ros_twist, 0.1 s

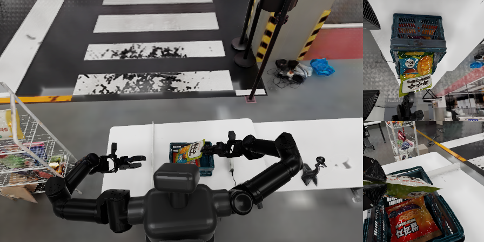R 411 -175 278, 29 74 -60, -31 -52 -80, 3. L 369 195 278, 17 -90 -41, -2 -42 91, 93. Camera -190 -1 1524, 56 -4 -83, -8 -100 -1

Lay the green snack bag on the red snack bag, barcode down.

right_twist: {linear: {x: 0.002, y: 0.016, z: -0.098}, angular: {x: 0.12, y: -0.27, z: 0.21}}
right_gripper: {position: 0.000}
left_twist: {linear: {x: 0.000, y: 0.000, z: 0.000}, angular: {x: 0.00, y: 0.00, z: 0.00}}
left_gripper: {position: 0.094}
